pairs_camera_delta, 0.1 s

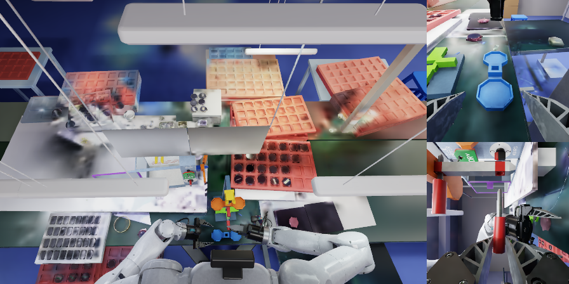R 74 395 1080, -98 -17 9, -1 50 87, 13. L -11 467 1177, 86 25 45, 1 87 -49, 73. Camera 1284, 1 -49 -87

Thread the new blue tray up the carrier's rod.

R: position x=+0 y=+0 z=+0 rotation rx=+0.0 ry=+0.0 rz=-0.1 grip=-13 | L: position x=+15 y=+6 z=+11 rotation rx=+0.0 ry=-0.7 rz=-0.3 grip=+1
